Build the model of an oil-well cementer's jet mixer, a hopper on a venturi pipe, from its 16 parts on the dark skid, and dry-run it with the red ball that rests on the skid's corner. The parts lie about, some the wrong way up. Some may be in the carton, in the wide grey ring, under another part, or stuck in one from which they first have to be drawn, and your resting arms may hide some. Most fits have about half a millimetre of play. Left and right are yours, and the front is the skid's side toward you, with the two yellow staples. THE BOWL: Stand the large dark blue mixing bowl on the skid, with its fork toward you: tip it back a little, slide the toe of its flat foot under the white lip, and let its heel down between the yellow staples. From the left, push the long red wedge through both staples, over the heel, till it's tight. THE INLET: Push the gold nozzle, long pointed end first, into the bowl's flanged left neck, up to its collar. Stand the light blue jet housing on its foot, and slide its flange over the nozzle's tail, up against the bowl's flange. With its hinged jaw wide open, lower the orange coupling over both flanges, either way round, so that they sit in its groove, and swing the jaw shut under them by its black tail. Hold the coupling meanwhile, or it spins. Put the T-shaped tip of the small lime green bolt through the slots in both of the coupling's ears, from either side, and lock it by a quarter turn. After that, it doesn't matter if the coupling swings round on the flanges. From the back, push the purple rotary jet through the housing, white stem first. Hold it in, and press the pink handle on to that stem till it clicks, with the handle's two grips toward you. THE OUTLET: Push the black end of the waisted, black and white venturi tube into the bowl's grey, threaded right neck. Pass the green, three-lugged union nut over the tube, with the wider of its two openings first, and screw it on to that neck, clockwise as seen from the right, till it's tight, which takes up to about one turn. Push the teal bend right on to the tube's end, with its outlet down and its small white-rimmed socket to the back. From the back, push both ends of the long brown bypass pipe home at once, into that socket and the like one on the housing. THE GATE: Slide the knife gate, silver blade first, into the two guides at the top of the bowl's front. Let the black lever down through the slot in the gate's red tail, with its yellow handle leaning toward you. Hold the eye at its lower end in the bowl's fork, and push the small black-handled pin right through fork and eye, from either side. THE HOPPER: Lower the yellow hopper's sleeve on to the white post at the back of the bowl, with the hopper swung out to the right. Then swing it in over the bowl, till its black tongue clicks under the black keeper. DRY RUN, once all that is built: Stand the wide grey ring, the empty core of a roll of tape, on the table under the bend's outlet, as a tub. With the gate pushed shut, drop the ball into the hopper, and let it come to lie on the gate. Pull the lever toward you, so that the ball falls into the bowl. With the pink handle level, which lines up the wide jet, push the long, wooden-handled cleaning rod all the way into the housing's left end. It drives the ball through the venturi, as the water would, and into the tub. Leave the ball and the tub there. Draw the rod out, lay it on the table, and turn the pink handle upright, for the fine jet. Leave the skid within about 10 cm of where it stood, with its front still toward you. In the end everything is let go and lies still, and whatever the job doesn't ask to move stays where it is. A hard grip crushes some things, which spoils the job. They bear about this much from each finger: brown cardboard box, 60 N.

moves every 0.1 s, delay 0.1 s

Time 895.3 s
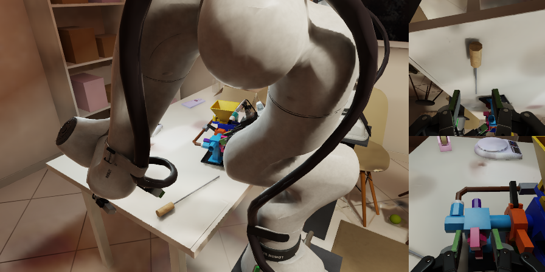C529 R516626481420551532535497594040e611518542 L462630407540582542426502568044e513498333

R502497500
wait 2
R499501499
R499501499
R499501499
R508496495
R516491492
R530481486500500500530
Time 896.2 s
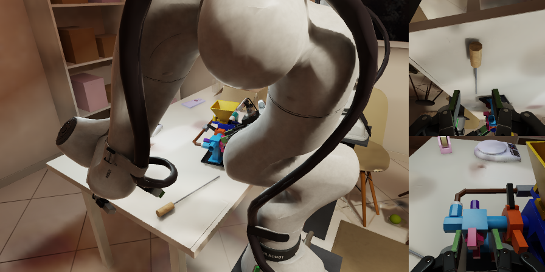C529 R517624481419550531534497594040e613516543 L462630407540582542426502568044e513498333

R543472484500501500530
R550463483501502500528
R553458483502502501519
R539467491502502501511
R524479500503502501500
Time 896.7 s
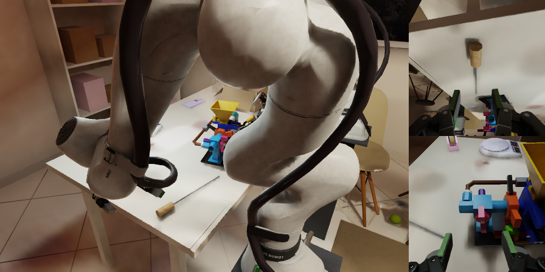C529 R531615472420552529533499594069e620510541 L462630407540582542426502568044e513498333

R511490507503503501500
R504497509503503500500
R502499508502503500500
R502499506502503500500
R502499505
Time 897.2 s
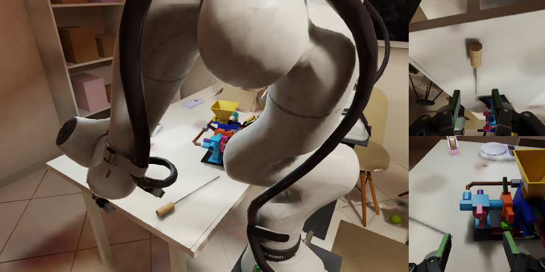C529 R535612471419551529533498594070e624507541 L462630407540582542426502568044e513498333

R502499502
hold
R501499499
R500499498
hold
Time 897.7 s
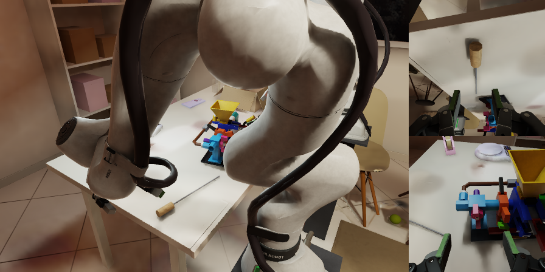C529 R535612473420550532535497594070e624507541 L462630407540582542426502568044e513498333

hold
hold
hold
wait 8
R490508505499500500464
R481516510498500500464
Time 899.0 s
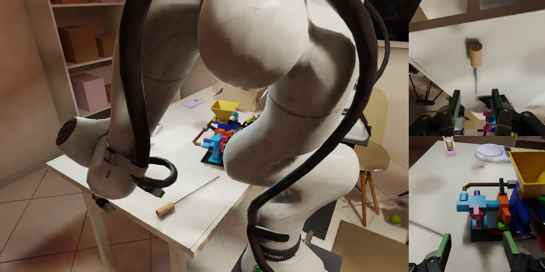C529 R535611473420550532535497594069e624507541 L462630407540582542426502568044e513498333

R472523513497500501466
R468528511495499501475
R474527505494498500484
R477527502494498500493
R479524500494498500500
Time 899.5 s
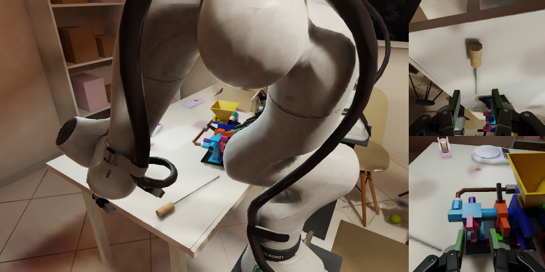C529 R527616479419549533536497593034e621509541 L462630407540582542426502568044e513498333

R483520498495499500500
R485518497495499500500
R486517497495499500500
R489514496495498500500
R489515497496498500500
